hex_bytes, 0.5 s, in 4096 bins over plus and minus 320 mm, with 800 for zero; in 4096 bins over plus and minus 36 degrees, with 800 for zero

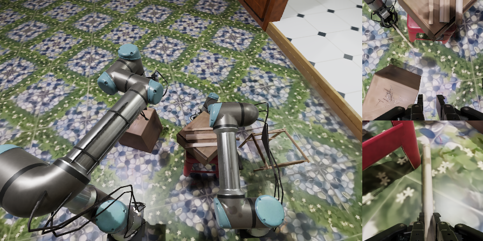R 85 1292 806, -39 85 -36, -67 0 74, 16. L -197 731 595, 0 100 0, 3 0 -100, 24. Camera 1312, -2 82 57, 100 2 0

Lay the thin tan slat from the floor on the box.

9298AB5DD7EA808832FFF800800800800800800B97
